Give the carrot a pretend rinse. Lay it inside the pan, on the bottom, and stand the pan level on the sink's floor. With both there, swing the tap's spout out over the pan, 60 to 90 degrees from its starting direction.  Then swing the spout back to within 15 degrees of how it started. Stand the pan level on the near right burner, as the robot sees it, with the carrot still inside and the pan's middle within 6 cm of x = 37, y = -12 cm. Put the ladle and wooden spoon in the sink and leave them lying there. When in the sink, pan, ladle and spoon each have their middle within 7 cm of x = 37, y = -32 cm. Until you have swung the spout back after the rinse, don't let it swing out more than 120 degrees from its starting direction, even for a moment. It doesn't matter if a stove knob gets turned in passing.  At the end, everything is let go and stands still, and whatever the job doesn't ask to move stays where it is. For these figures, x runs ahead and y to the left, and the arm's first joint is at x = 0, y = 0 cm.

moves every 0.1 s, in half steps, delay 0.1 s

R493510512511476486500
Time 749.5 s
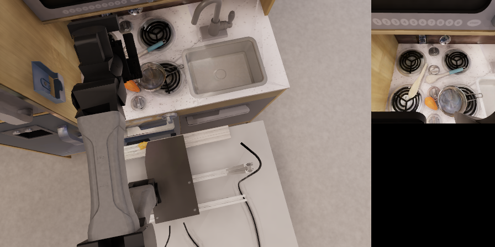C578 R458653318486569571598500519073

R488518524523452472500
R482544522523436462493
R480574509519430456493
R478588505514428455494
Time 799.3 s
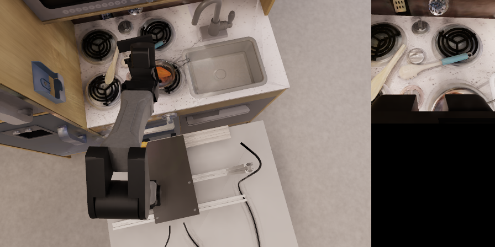C578 R469694329483574566597501524005

R503520503501508498496
R505518504501508498496
R503518503501508498496
R503520500501508498496
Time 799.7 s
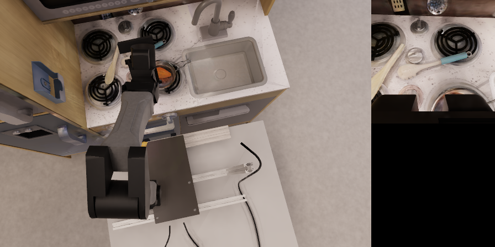C578 R470694329484573566597501523005

R503520500500508497496
R503520500500508497496
R504518501500508497496
R501516498498506499518
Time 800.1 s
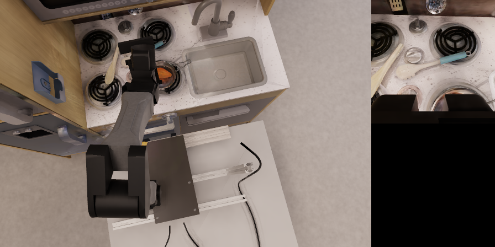C578 R470695329485573567598500522005

R500510500500504500518
R500508497499502502516
R498506496
R498504496
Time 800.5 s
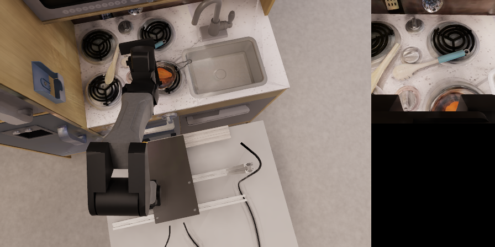C578 R470697329487573567598500519022

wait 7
R498464499
R498426499
R501394508503512503500
R502364525515522504500
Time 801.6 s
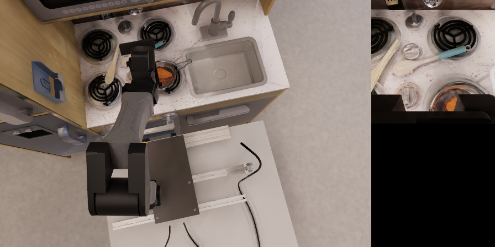C578 R470696328487575565598501519021

R500390534520542511500
R503438528518558515500
R504480524515568520500
R507492532519574521500
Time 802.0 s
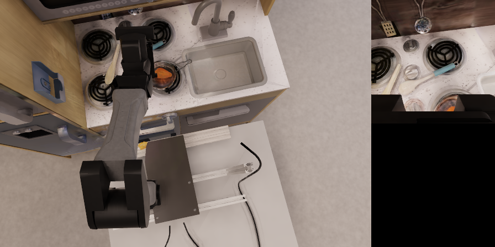C578 R469684333495569572600505502021

R512500536521578522505
R513508537519580521505
R515512536519582521505
R514512533519582521500
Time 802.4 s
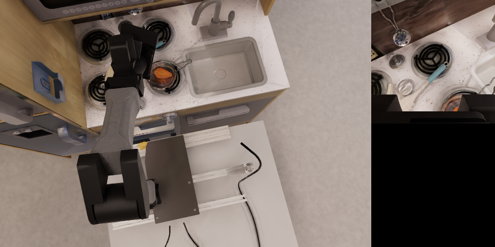C578 R468686337514566574594514469025

R515506536522582521500
R517498540525582520500
R513486550529580519500
R512488549526580519500
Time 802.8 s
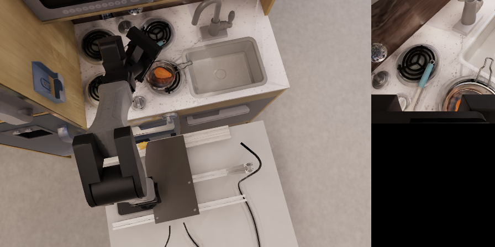C578 R468691340536563569575524439025

R510490542524572518500
R508486538523566516500
R511482525518548510500
R513482513511532506500
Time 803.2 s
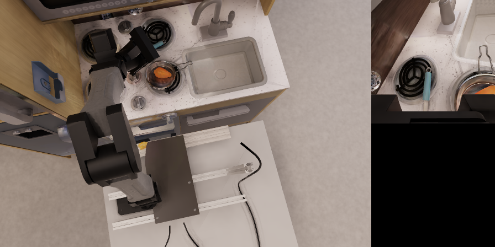C578 R467693347551560561550537422025

R512482505506518502500
R510482503503510500500
R508482506501506498500
R505482507
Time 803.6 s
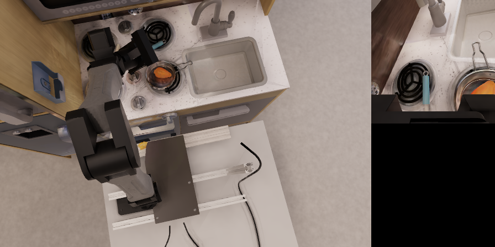C578 R468693347555560558542540419025

R504484508
R503490503
hold
R503504497
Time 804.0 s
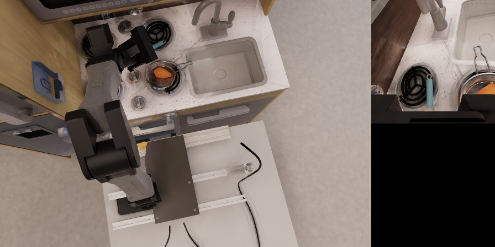C578 R469690348557559558541541418025

hold
hold
hold
R496516520504500501500
R494530539509498502500
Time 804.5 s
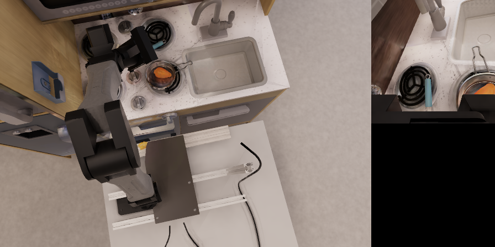C578 R469691348557559557541540418025

R491540545509498502500
R490536544509498502500
R488518539510498503500
R489506535513498503500
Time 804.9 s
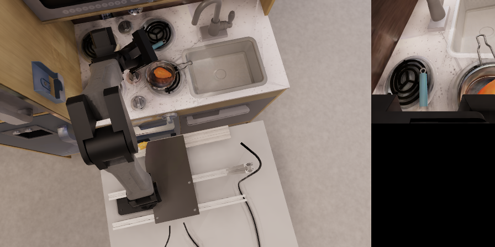C578 R468700350558560555541537417025

R490504528510498503500
R493510518506498502500
R496504515
R494494516506498502500
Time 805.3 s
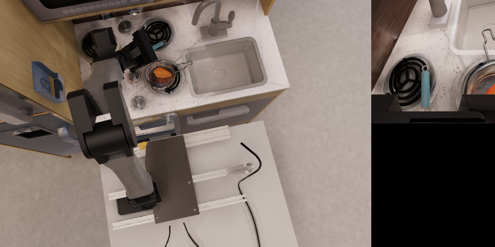C578 R468703351558560555541537417025

R494490516509498502500
R494490516509498502500
R494490516509498502500
R494490516507498504500
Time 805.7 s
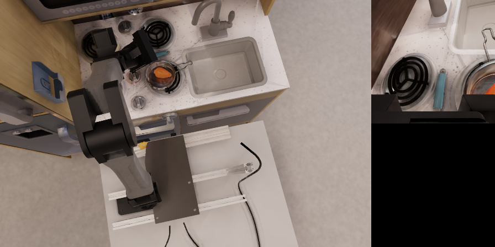C578 R468703351558560555541537417026

R494490516507498504500
R494490516507498504500
R496492515507498504500
R496492515507498504500
R494492513507498504500
R493492512507500504500
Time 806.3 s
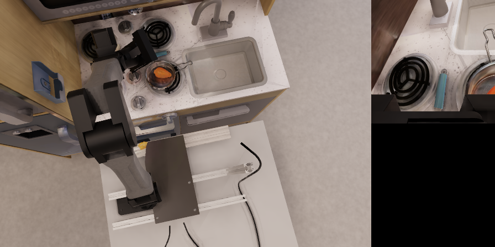C578 R468703352558560556542537417027

R493492512507500504500
R495494512507500504500
R495494512507500504500
R495494512507500504500
R494494511507500504500
R494494511507500504500
R494494511507500504500
R497494510507500504500
R497494510507500504500
R494494511507500504500
R494494511507500504500
R496496505504504501500
R501496498503510500500
R502496494501516498495
R506498489498520496495
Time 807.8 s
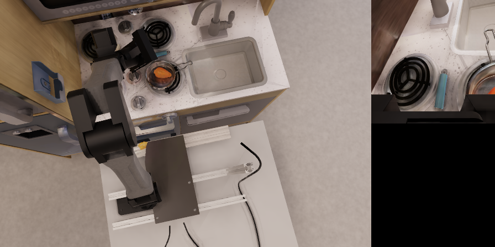C578 R468702352558560556542537417027

R507498488495522493500
R506498489495520493500
R506500487495516493500
R506502487495514493500
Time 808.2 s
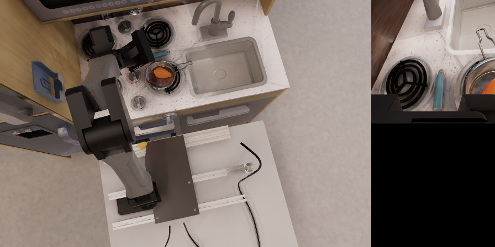C578 R468703352563559551536536414024

R504500485495510493500
R503500487494508495500
R503500487494506495500
R503500487494504495500
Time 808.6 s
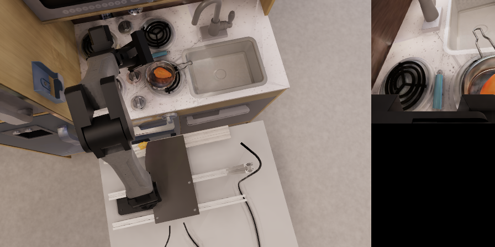C578 R469703352565558549533537413024

R504500485494504495500
R503502487494502495500
R501504486493500496500
R503508484490498497500
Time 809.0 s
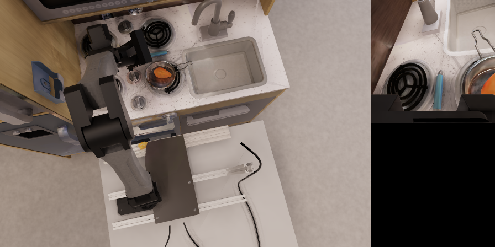C578 R468701353566557549531538413023

R508516478488498495500
R509516476488500495500
R509516476488500495500
R509516479488500495500
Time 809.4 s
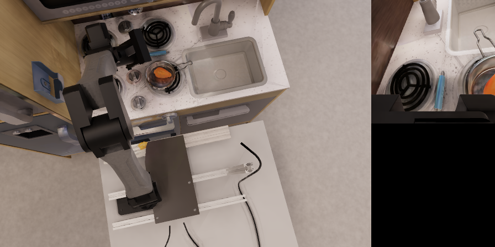C578 R468701353566557549531538413022

R507512482491500495500
R506510487493500496500
R505508491
R504508493
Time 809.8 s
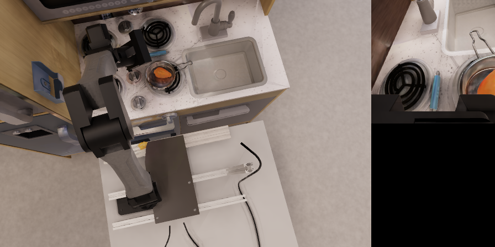C578 R468702351567558547532535412022

R504506495
R503504497
hold
hold
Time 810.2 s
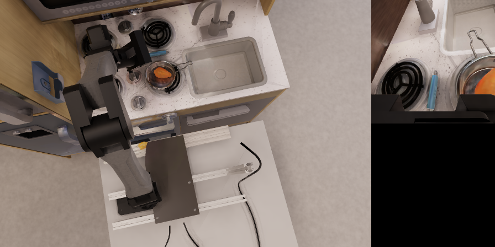C578 R469703350567558546532534411022

hold
R500500500500498500478
R500500500500498500478
R496474483502498501491
R488450467
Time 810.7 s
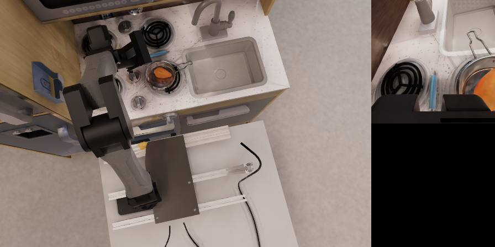C578 R469703350568558546532534411004

R484446450
R475440446
R478446467507500504500
R487454484509504505500
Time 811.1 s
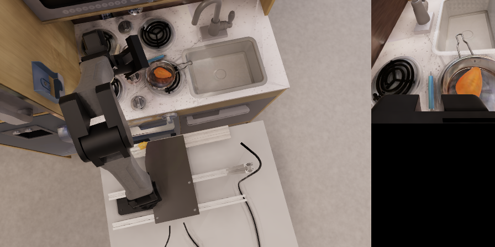C578 R467700343567559545535529411002

R496462499512506505498
R499464504512504505498
R496462507513504506499
R496462507513504506498
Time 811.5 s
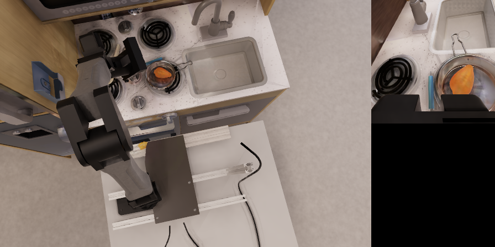C578 R467699341567559544534528410002

R496466507512502505499
R498474506509502502498
R497488503
hold
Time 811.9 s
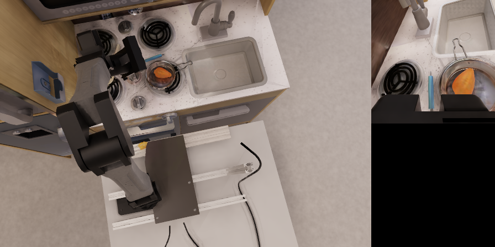C578 R466695341567558546532534412002

hold
hold
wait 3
R520472501497498500499
R540444499
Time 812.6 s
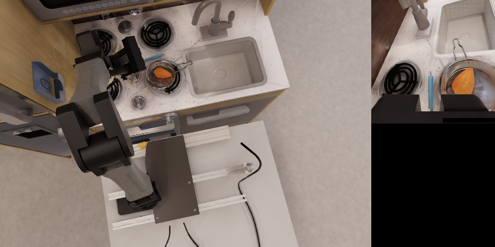C578 R466695341567558546532534412002

R583424496494492498499
R623414495491490498499
R647424492487486497499
R645444490483480499499
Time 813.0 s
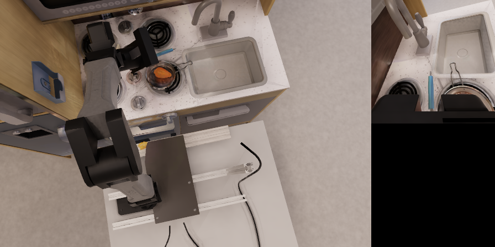C578 R480682340569557545532533411002

R636464496478472498499
R631472502480468499499
R631484523485464496499
R634488546492460494499
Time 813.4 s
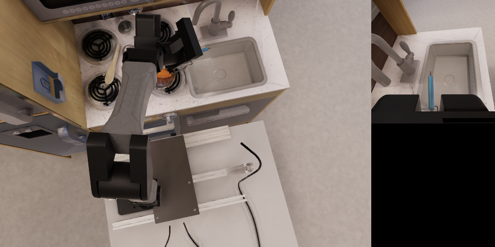C578 R506676336568561541534523409002

R625514575499462492499
R618548595500464490499
R592594589499470492499
R573616576501474493499
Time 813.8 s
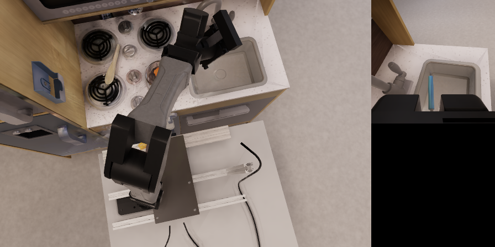C578 R527680342566561544543518411002

R544614557505480494499
R527610543508484494499
R509616523505488497499
R501626508500490500499
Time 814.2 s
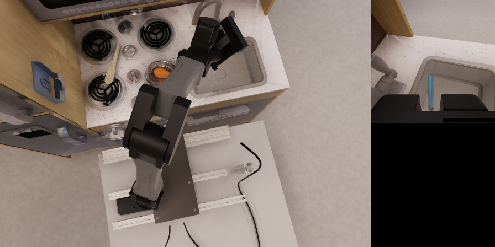C578 R533697348564561547548516414002

R500612503499492502499
R499592502499492502499
R499568502499492502499
R500556500499492502499
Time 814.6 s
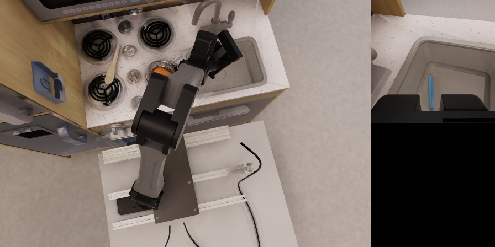C578 R532712347563563546549514414002

R498548499499494502499
R498544496497494503499
R498542496497494503499
R499540494497494503499
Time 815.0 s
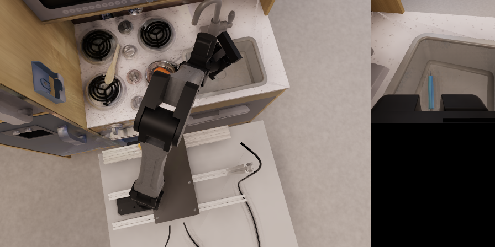C578 R533714347563562546549514414002

R499540494497494503499
R499540494497494503499
R498540493497494503499
R495536493495494503499
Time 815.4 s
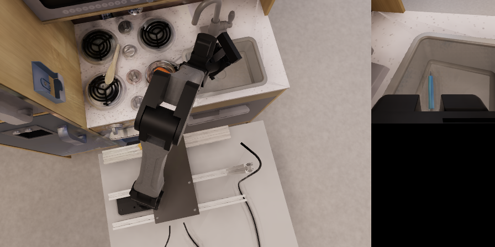C578 R532716347563562547550515414002

R499520494496496502520
R504502501500498500520
R504500501500498500518
R504500498
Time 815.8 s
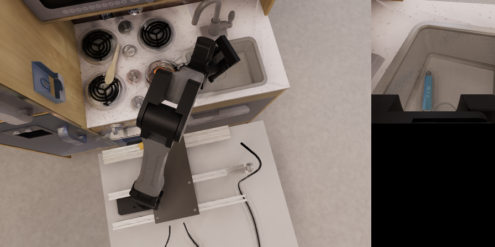C578 R531719347561564547552514415024

hold
hold
hold
hold
